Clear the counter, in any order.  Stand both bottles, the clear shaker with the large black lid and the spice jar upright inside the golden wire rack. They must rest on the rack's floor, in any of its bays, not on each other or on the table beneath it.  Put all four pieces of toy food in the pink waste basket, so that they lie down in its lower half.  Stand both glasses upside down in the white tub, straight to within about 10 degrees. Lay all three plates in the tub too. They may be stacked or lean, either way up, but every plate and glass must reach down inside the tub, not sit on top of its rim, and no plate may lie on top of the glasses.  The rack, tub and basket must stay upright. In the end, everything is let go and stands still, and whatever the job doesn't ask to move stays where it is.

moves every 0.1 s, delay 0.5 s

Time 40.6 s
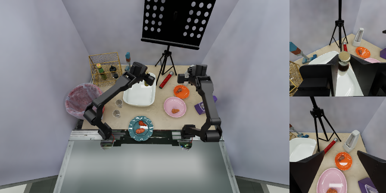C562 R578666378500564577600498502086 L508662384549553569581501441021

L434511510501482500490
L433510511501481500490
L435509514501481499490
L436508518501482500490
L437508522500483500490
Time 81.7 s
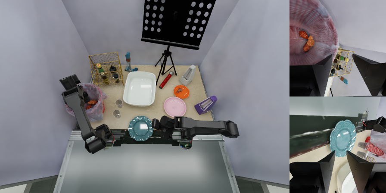C562 R520713297438578511423437510029 L388662354465562570471421554053

R486534502
R482523503
R481517503
R485509502
R489503502
R495500501
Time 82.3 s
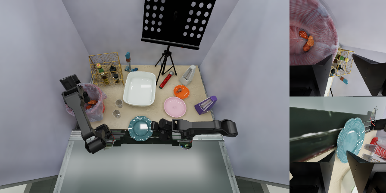C562 R518727297439578511422438509029 L388662354465562570471421554053

hold
R499499501500500501470
R499499501500500501470
R499499500500500500485
R500500500500500500490
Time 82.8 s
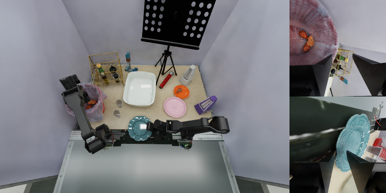C562 R512733298439578511422438509030 L388662354465562570471421554053

R501501500500500500490
R501502500500500500490
hold
hold
hold
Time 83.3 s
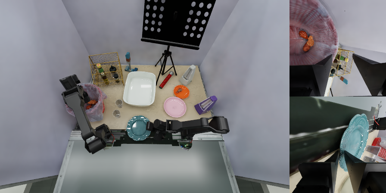C562 R511733298438577512423437509011 L388662354465562570471421554053

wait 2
R497484500
R493467500
R488453502
R485448503500500500492
R477442504500500501494
